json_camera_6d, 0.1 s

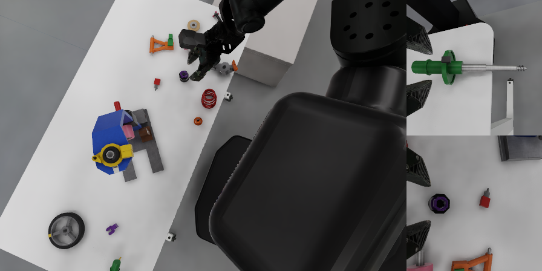R -50 -246 952, -49 21 84, -12 -98 17, 54. L -324 471 800, 38 -5 92, -87 -37 34, 41. Camera 958, 0 -18 -98
{"right": {"position": [-0.050, -0.246, 0.952], "rotation": [-0.862, 0.014, -0.506, -0.118, -0.978, 0.174], "gripper": 0.054}, "left": {"position": [-0.324, 0.471, 0.800], "rotation": [-0.323, 0.928, 0.185, -0.866, -0.369, 0.338], "gripper": 0.041}}

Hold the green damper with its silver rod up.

{"right": {"position": [-0.050, -0.246, 0.952], "rotation": [-0.862, 0.016, -0.507, -0.120, -0.978, 0.173], "gripper": 0.055}, "left": {"position": [-0.318, 0.470, 0.815], "rotation": [-0.330, 0.927, 0.178, -0.865, -0.372, 0.338], "gripper": 0.043}}
